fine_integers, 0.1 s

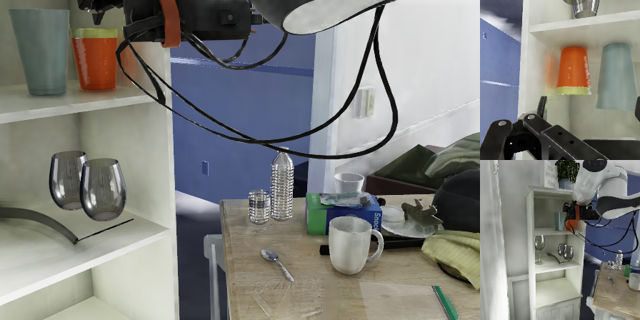R 649 191 551, 82 -37 -44, 41 91 0, 89. Camera 140 646 544, 56 -78 -27, -81 -59 0
64869,19135,55072,4219,19947,-2690,8900

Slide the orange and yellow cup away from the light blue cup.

done
